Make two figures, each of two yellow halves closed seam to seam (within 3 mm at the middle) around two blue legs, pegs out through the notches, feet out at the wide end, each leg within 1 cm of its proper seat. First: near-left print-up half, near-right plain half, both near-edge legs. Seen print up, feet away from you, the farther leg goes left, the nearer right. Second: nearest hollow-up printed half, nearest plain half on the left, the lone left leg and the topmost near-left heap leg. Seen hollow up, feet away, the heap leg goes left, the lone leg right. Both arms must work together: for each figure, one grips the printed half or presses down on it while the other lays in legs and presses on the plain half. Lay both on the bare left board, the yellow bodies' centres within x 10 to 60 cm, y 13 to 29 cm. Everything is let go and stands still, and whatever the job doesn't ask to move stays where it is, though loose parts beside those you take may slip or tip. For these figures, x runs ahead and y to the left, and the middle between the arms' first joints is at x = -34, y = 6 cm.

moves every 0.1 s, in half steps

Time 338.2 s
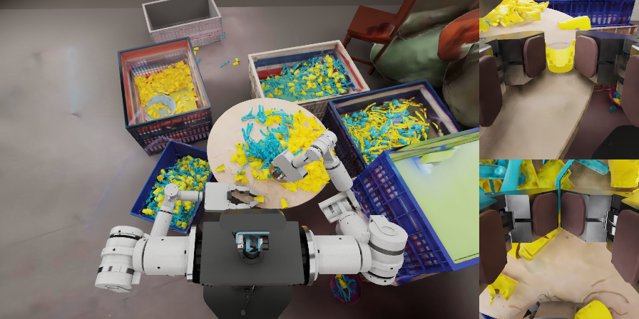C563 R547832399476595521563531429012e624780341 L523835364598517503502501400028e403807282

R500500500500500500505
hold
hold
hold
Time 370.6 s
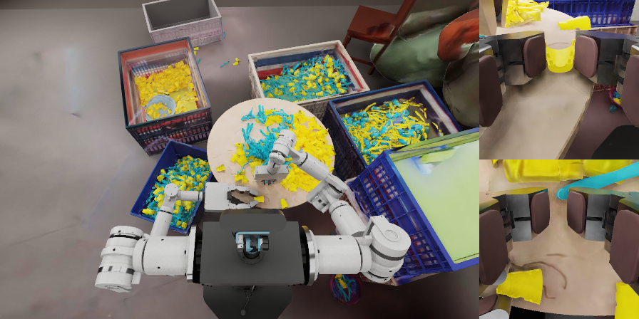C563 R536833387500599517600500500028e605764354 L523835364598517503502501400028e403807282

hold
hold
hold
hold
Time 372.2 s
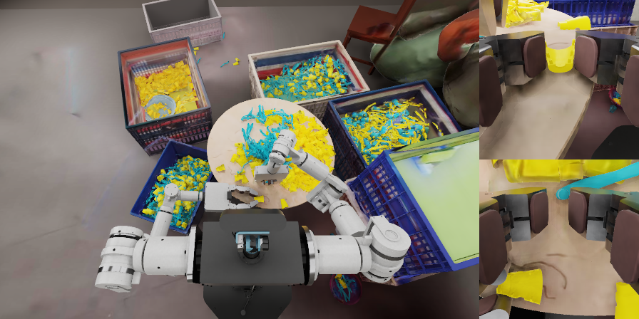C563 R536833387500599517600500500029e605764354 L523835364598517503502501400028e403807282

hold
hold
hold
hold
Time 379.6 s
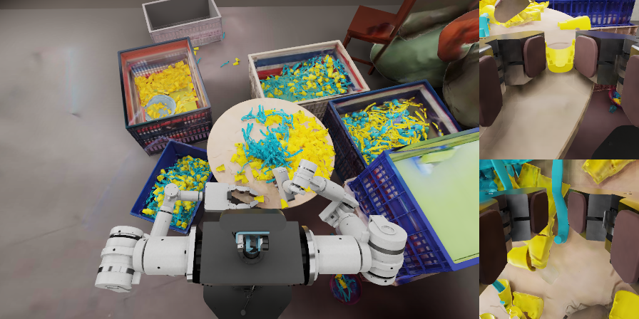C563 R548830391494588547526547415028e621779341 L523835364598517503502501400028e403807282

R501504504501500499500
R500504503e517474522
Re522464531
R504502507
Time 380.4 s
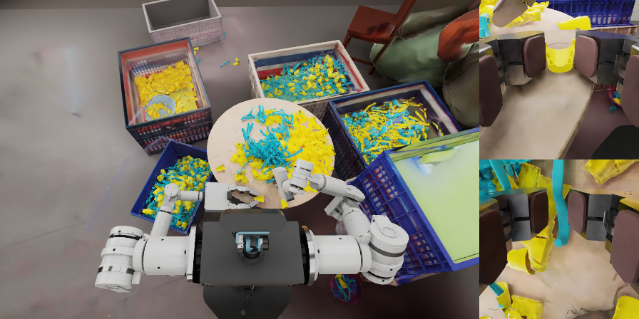C563 R548832392494588547526547416028e625773346 L523835364598517503502501400028e403807282

R500504503
hold
R501504501
R500504503
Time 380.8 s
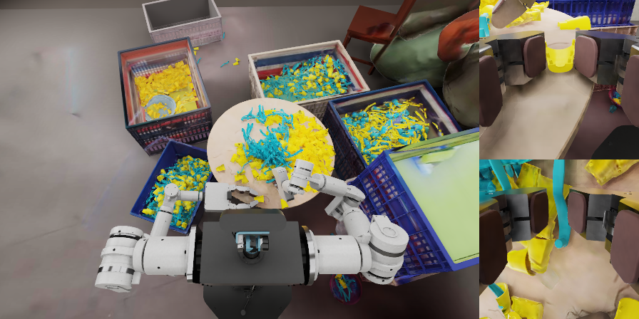C563 R548832392494588547526547416028e626772346 L523835364598517503502501400028e403807282

R500504503
R500504503
R500506503
R500506503e505492506
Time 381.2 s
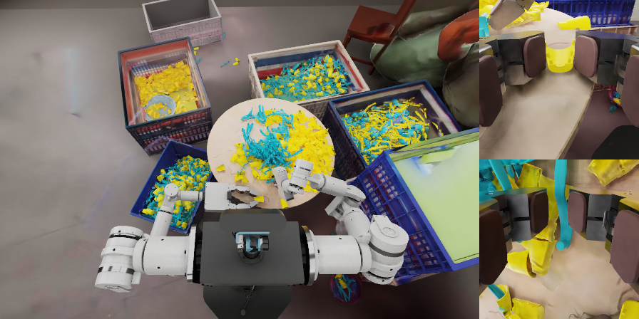C563 R548833393494588547526547416028e626772346 L523835364598517503502501400028e403807282

R501504501e505492506
R503504503
R500506503
R499504501
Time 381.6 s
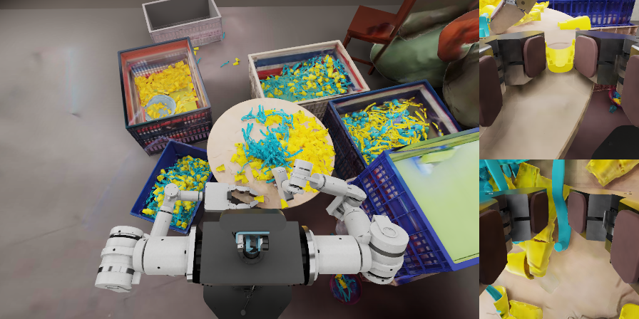C563 R548834393494588547526547416028e627772347 L523835364598517503502501400028e403807282

R500504503
R500504503
hold
R500502500
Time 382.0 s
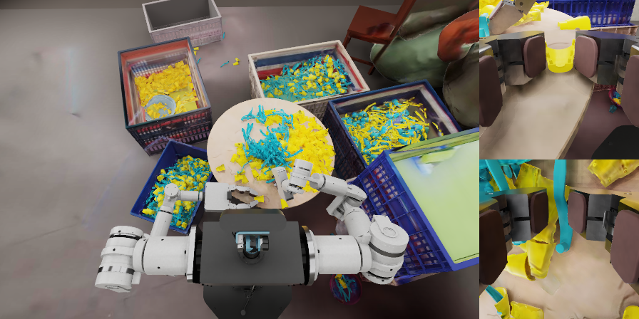C563 R548834394494588547526547416028e627772347 L523835364598517503502501400028e403807282

R500504503
R500500500
R500500500
R500498500
hold
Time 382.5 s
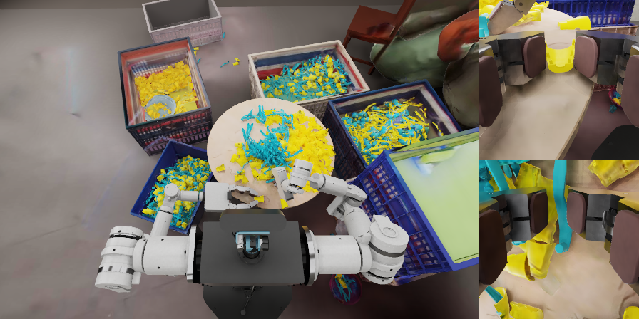C563 R548834394494588547526547416028e627772347 L523835364598517503502501400028e403807282

hold
hold
R500500500500500500493
R501502499500500500493
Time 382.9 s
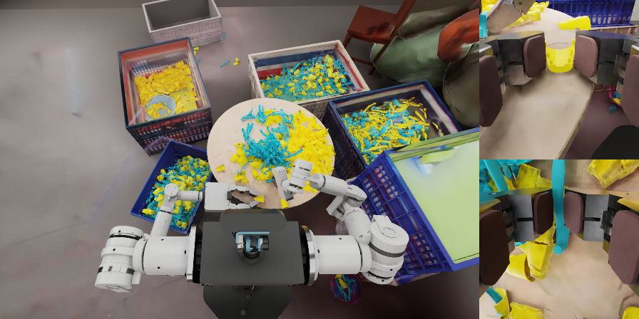C563 R548834394494588547526547416021e627772347 L523835364598517503502501400028e403807282

hold
R500502500
R500504500500500500492
R500504500500500500492
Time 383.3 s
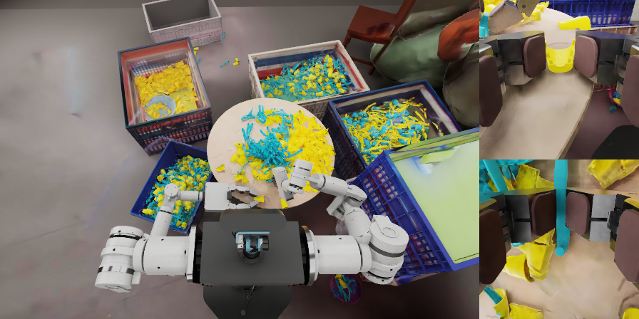C563 R548835394494588547526547416014e627772347 L523835364598517503502501400028e403807282

R501502499
hold
hold
hold
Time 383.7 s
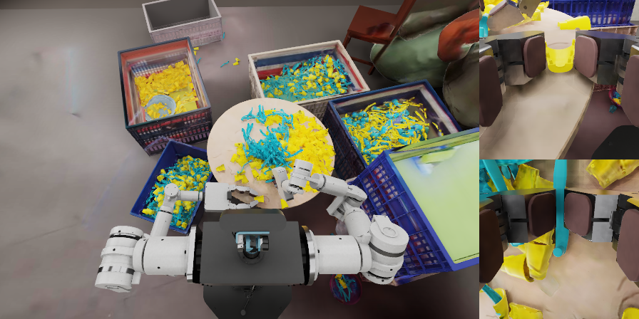C563 R548835394494588547526547416012e627772346 L523835364598517503502501400028e403807282

R500500500500500500505
hold
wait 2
R500498500
R500496500
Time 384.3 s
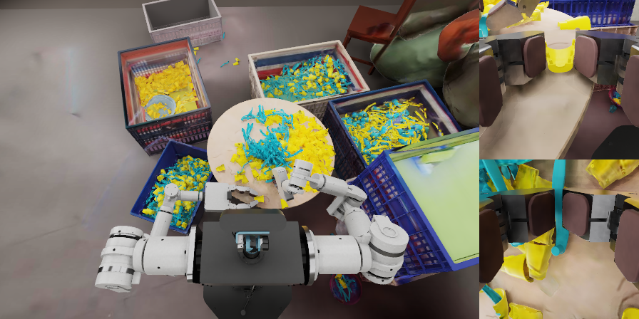C563 R548835393494588547526547416013e627772347 L523835364598517503502501400028e403807282

R499492499
R499490499
R500490497
R500486497
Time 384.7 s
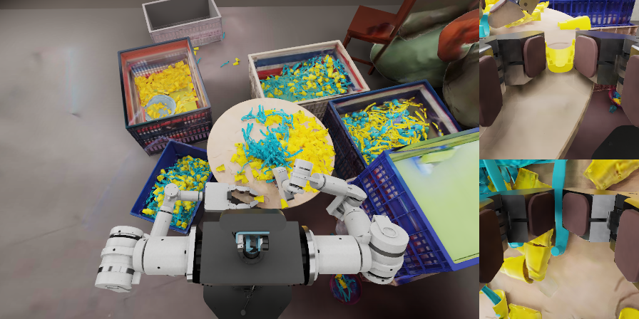C563 R549834393495588547526546415013e627771347 L523835364598517503502501400028e403807282

R499480496
R496476493
R495472488
R495470488
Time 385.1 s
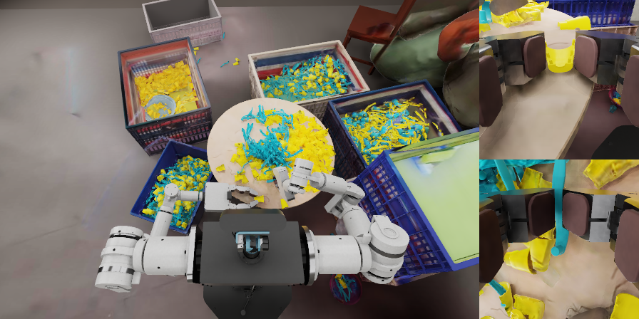C563 R549830391495588547526546415013e625770349 L523835364598517503502501400028e403807282

R496482493
R497494500e493506495
Re497508494
hold
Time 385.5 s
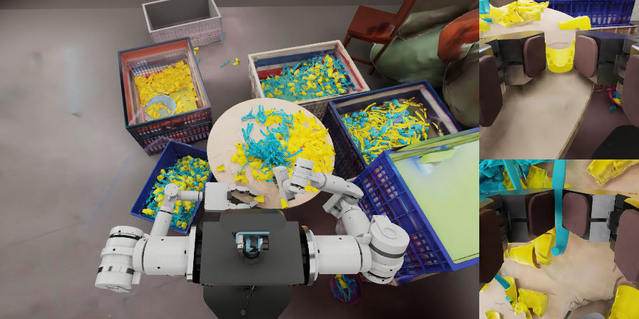C563 R548827391495588547526547416013e623770349 L523835364598517503502501400028e403807282

hold
hold
R499496493 L499500499
R498494486499500499500 L497500497500504500500
R494490478497502497500 L496498498500506500500
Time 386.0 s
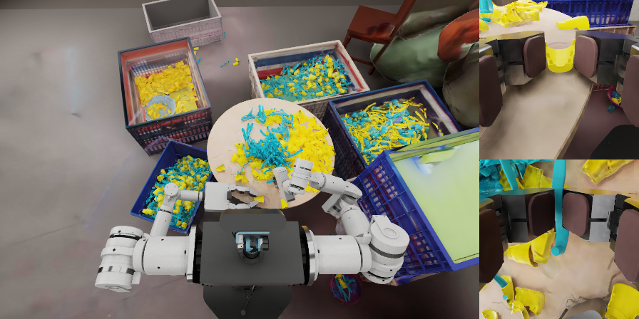C563 R548826389496588546526546415013e621770349 L522835364598517501501500400028e403806283

R491484473494502497500 L493498501500506500500
R484486471489504499500 L490498498500508500500
R484490471483506502500e453508496 L490498498500510500500
R483496472476508503500e454512493 L490500501500510500500
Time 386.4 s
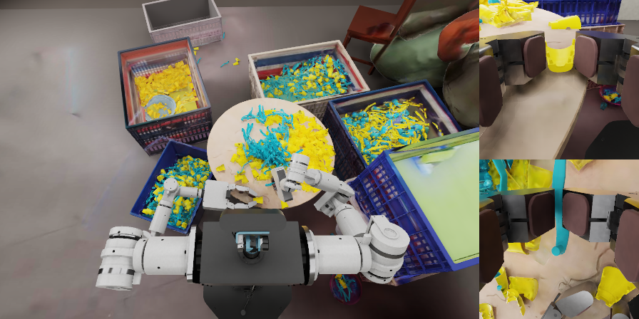C563 R546824383498593538523537410013e613769351 L521834363598517494494500400028e401806290

R477500472470510506500 L489502499500510500500
R477500475469510504500 L490500498500508500500
R480500475467512503500 L492500500500508500500
R480502475466512501500 L494502500501506501500
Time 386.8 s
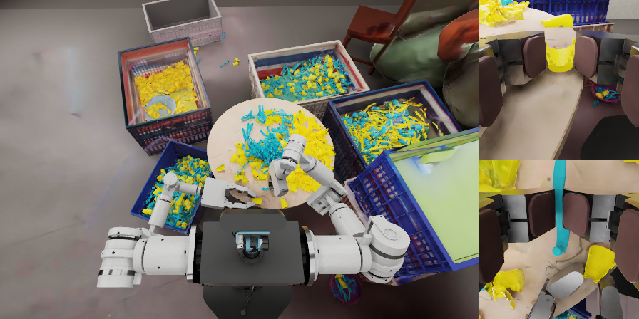C563 R542824377498599515515515402013e605767352 L519835362598517489488500401028e399804296

R479502476466512501500e459484508 L496500501501504501500
R480500475466512501500e461482508
R479500473464512502500
R480502475463512501500
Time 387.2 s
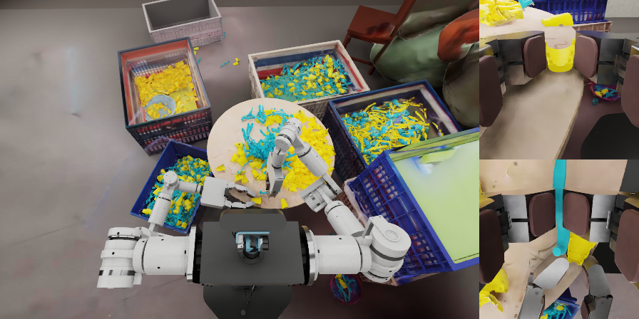C563 R539825372497600492507492401013e599764353 L518835363598518488487500401028e399804298

R480502475465512500500
R480502475466512501500
R481502476466512501500
R486508478469512501500
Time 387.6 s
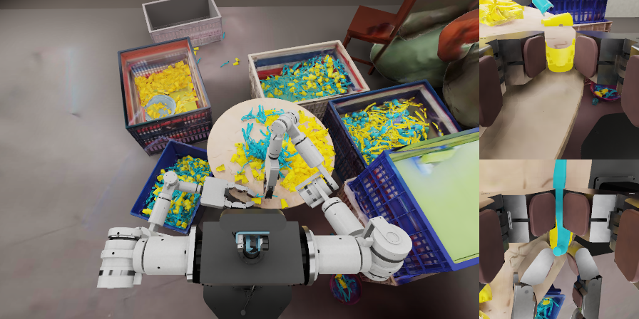C563 R534826367495593465497465406013e594758356 L518835363598518488487500401028e399804298

R490514480472510501500
R495518483476508500500
R499518487479506500500
R501514489484506501500
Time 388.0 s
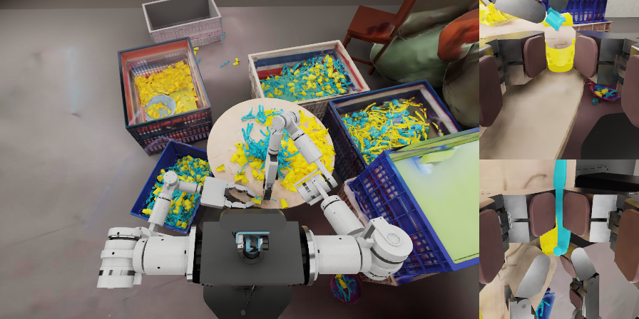C563 R533830363492586450492449414013e592754358 L518835363598518488487500401028e399804298

R500510492490504501500
R500504497e505488506
Re505490506
hold
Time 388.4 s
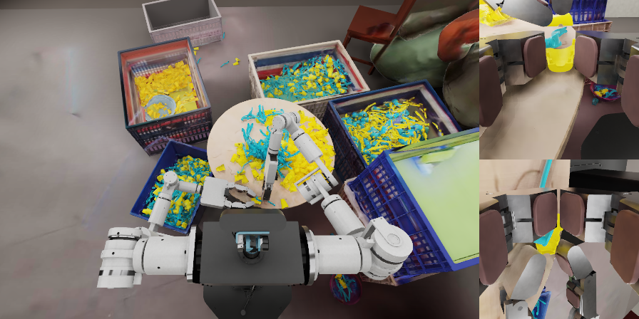C563 R532830362490584447493446416013e592753358 L518835363598518488487500401028e399804298

hold
hold
R507494499516504494513
R514486501532508490513
R517492498536508492512
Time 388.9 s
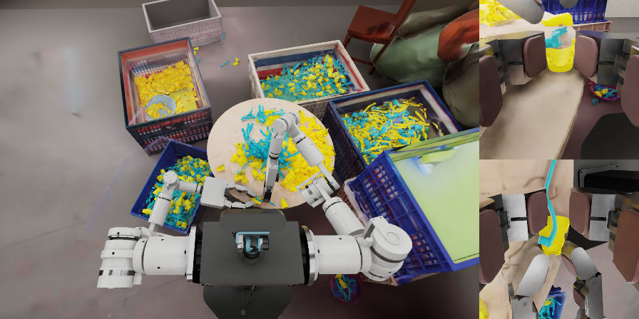C563 R534828363493592461486460409029e596759356 L518835363598518488487500401028e399804298

R517498495536508492507
R517504492536508492512
R518508490536508492509
R518510490536508492500
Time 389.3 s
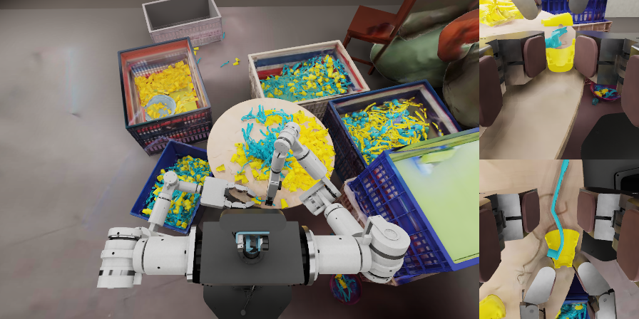C563 R538828362497599483478483404044e599768351 L518835363598518488487500401028e399804298

R516510488537506491500e461562439
R508506490522504494500e463546453
R492500488
hold
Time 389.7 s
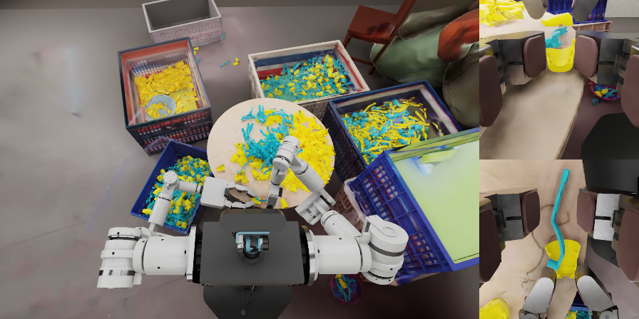C563 R540830360501600500475500403044e594776343 L518835363598518488487500401028e399804298

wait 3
R500510503500498503500
R501522504
R504524504
R503522503e499516484
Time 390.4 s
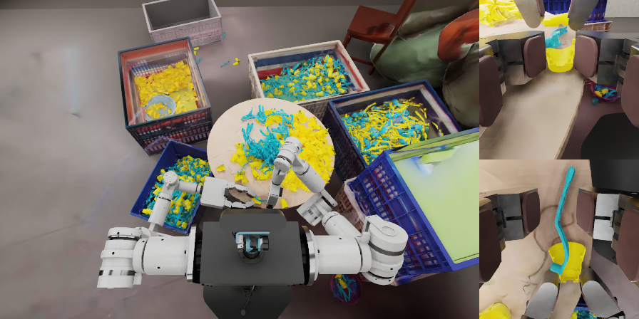C563 R540833361499600500475500403044e596777342 L518835363598518487487500401028e399804298

R503518503e498514486
R500516500
R501510507
R504506510
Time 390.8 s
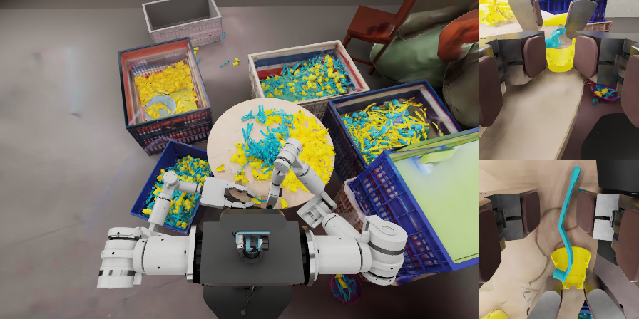C563 R541836362499600500476500403044e597779340 L518835363598518487487500401028e399804298

R504502513
R505500514
R505500514
R505500514
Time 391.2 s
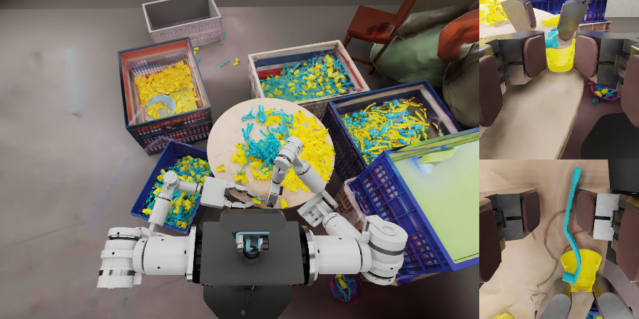C563 R541837365500600500476500403044e598779341 L518835363598518487487500401028e399804298

R504500513
R504500510
R503500506
R501500504
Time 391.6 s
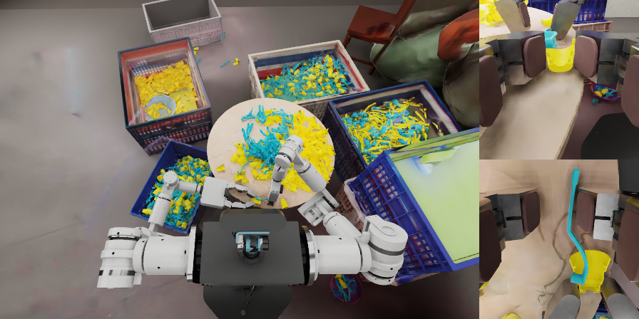C563 R542837367500600500475500403044e598778342 L518835363598518487487500401028e399804298

R499496501
R500492497
R499484496
R497478494
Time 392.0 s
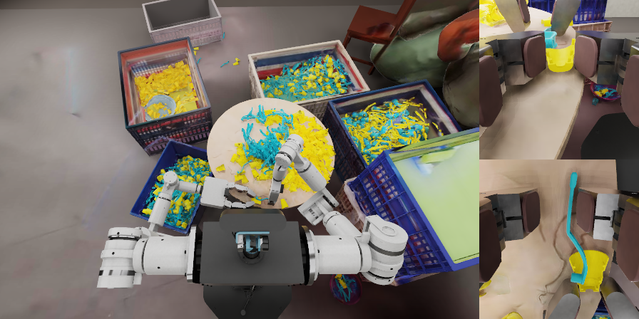C563 R543835366500600499475499403044e598777342 L518835363598518487487500401028e399804298

R497472494
R497470494
R497482497
R497494500
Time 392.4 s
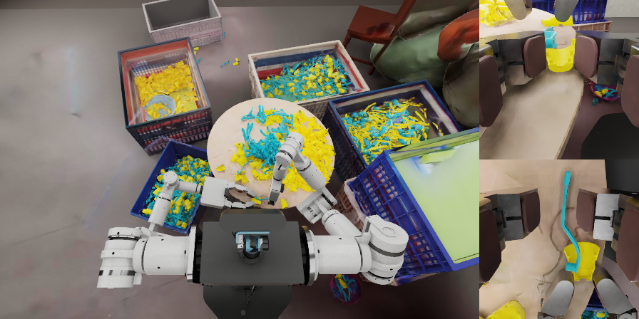C563 R542831365500600499475500403044e596775344 L518835363598518487487500401028e399804298

hold
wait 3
R501494504
R502488509
R503480519500494500500
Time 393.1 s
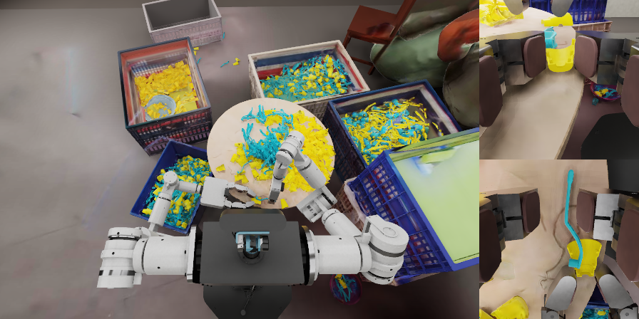C563 R542828367500600500476500403044e596774345 L518835363598518487487500401028e399804298

R506474527501492499500
R512474549509476498500
R516476566514460495500
R524482581517450492500
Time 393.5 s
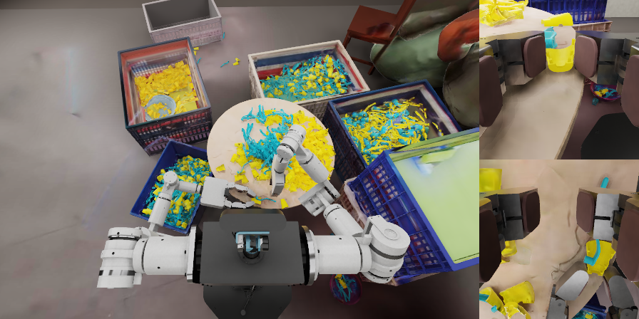C563 R544823377501600507499507400044e599768351 L518835363598518487487500401028e399804298

R527486589520444493500
R528486591522442491500
R529486589522442491500
R527488581517448492500
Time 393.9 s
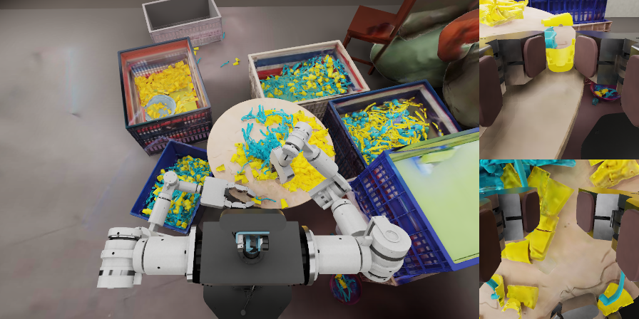C563 R549821396500598522542520411044e610763355 L518835363598518487487500401028e399804298

R525490572516454494500
R519492553513466496500e529510493
R517496536509478498500e512518489
R505500514503490497500
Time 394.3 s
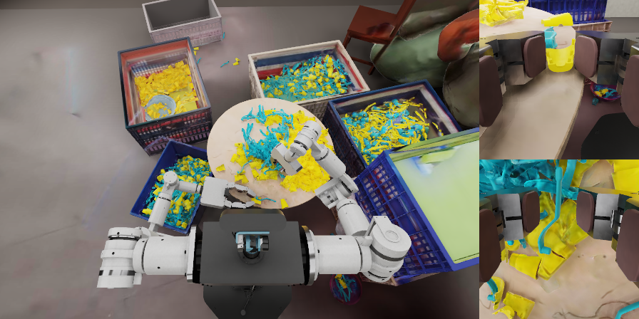C563 R552819406497596529561525425044e617763355 L518835363598518487487500401028e399804298

hold
hold
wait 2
R497502500500502500500
R497504500500504500500
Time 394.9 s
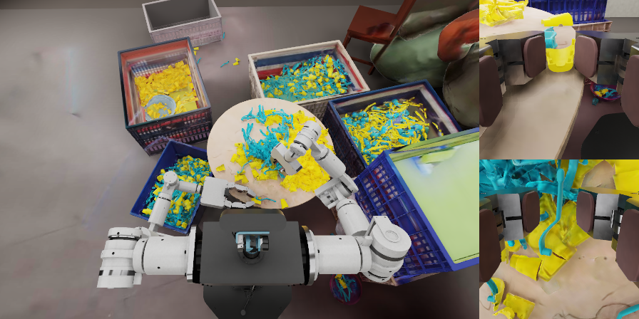C563 R552819406497595530562525425044e617763355 L518835363598518487487500401028e399804298

R496504498500504500500
R496504498500504500500
R496504498499504499500
R497504500499504499500
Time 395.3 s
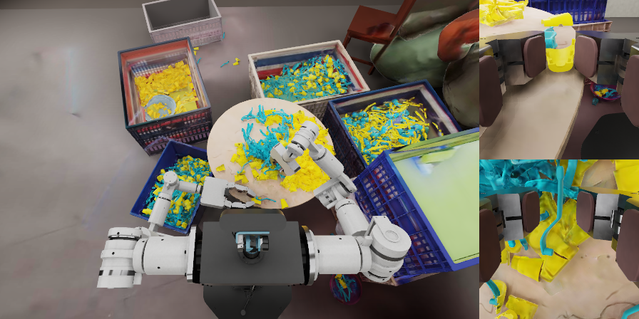C563 R551820406499596530559525423044e615763355 L518835363598518487487500401028e399804298

R497502500500506500500
R496502498
R496504498499504499500
R497504500
